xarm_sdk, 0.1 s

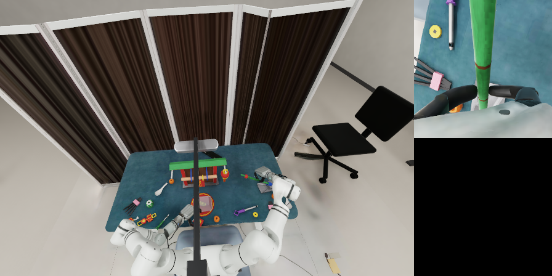R 461 -409 154, -25 15 -96, 93 30 -20, 13, tips 3 106 105, -9 118 135, -14 82 80, -29 82 69, -48 84 66. L 266 70 49, -32 -51 -80, 84 -54 0, 90, tips -1 72 131, 10 152 139, 14 82 76, 29 81 63, 47 85 58. Camera -106 -20 1255, 69 -2 -73, -7 -100 -4
right.set_servo_cartesian([461.4, -409.1, 154.1, -168.3, -12.6, 105.2])
right.set_gripper_position(115)
right.move_thumb(2.6, 106.1, 104.6)
right.move_index(-9.2, 117.9, 134.6)
right.move_middle(-13.6, 82.2, 79.8)
right.move_ring(-29.1, 81.9, 68.7)
right.move_little(-48.3, 84.2, 66.1)
left.set_servo_cartesian([265.7, 70.3, 48.8, 179.9, 36.9, 57.3])
left.set_gripper_position(794)
left.move_thumb(-1.0, 72.4, 130.7)
left.move_index(10.1, 152.5, 139.3)
left.move_middle(13.9, 82.4, 75.7)
left.move_ring(28.8, 81.4, 63.5)
left.move_little(46.8, 85.2, 58.1)

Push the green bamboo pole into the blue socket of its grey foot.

right.set_servo_cartesian([461.5, -414.7, 148.9, -168.1, -12.5, 105.1])
right.set_gripper_position(0)
right.move_thumb(2.5, 106.0, 104.9)
right.move_index(-9.2, 117.8, 134.6)
left.set_servo_cartesian([265.7, 70.4, 48.7, 179.9, 36.9, 57.3])
left.set_gripper_position(842)
left.move_thumb(-1.0, 72.6, 130.5)
left.move_index(10.1, 152.2, 139.3)
left.move_middle(13.9, 82.4, 75.6)
